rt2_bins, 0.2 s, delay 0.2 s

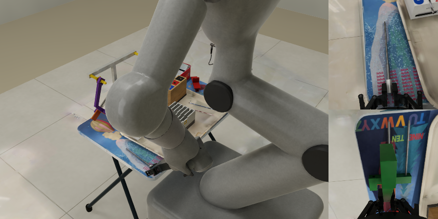R 219 -285 52, 5 0 -100, 1 100 0, 10. L 117 240 11, 70 -3 -71, -5 -100 0, 9. Camera -432 811 860, 53 -60 -61, -75 -66 0

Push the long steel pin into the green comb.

0 127 129 147 128 128 130 255 128 128 142 128 128 128 255
